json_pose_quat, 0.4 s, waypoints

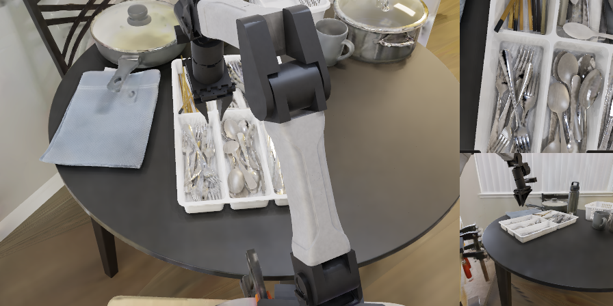R 400 191 154, 28 3 -96, 27 -96 5, 23. Camera -354 125 819, 70 3 -71, 5 -100 0
{"arm": {"position": [0.400, 0.191, 0.154], "rotation": [0.005, 0.980, 0.140, 0.141], "gripper": 0.023}}

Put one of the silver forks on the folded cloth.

{"arm": {"position": [0.479, 0.252, 0.065], "rotation": [-0.009, 0.965, 0.217, 0.144]}}
